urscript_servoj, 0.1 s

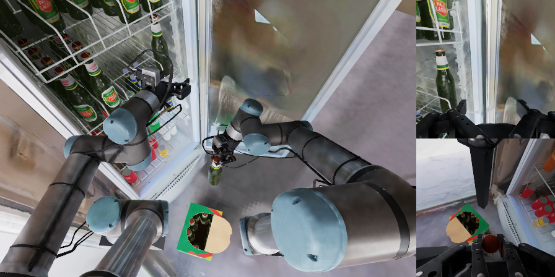R joints 100 -95 133 -117 -67 63, 274 -36 834, -24 35 -91, 82 57 0, 29. L joints -88 -55 -140 -3 71 -173, 417 122 1167, 90 -29 -31, -31 -95 0, 87. Camera -128 -7 1695, 51 1 -86, 5 -100 2
servoj([1.7467, -1.6556, 2.3257, -2.0429, -1.1762, 1.1001]) # right
rq_move(169) # right
servoj([-1.5286, -0.9667, -2.4510, -0.0588, 1.2340, -3.0254]) # left
rq_move(0) # left

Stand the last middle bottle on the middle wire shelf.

servoj([1.6738, -1.6878, 2.1655, -1.8849, -1.1613, 1.1888]) # right
rq_move(255) # right
